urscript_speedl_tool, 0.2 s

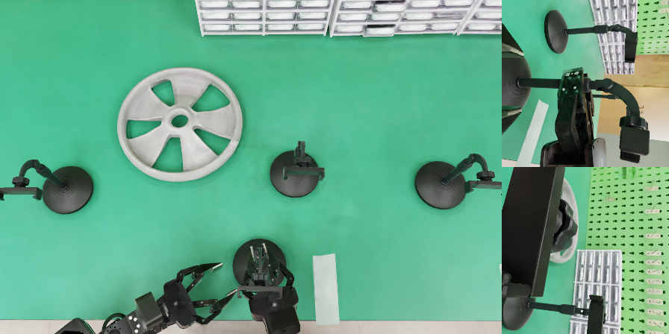R 7 815 142, -25 17 95, 97 0 25, 16. L -60 860 99, 86 18 48, 49 0 -87, 49. Camera 947, -1 93 36, 100 1 0

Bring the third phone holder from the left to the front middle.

speedl(in_tool([-0.017, -0.008, 0.003, 0.01, 0.00, 0.00]), a=5) # right
rq_move(255) # right
speedl(in_tool([0.002, -0.001, 0.015, 0.05, -0.01, -0.01]), a=5) # left
rq_move(137) # left
